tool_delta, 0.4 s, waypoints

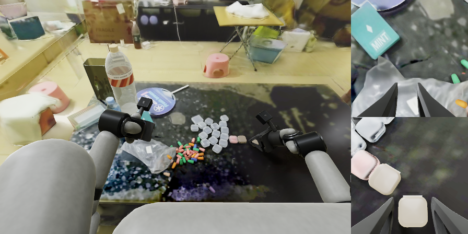R 337 588 439, -35 77 53, 84 0 55, 44. L -108 519 427, 19 81 56, 95 0 -32, 23. Base. Camera 611, 0 72 70, 100 0 0

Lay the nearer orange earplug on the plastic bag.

R511496481499499501501 L499502499499500500501 B500500500
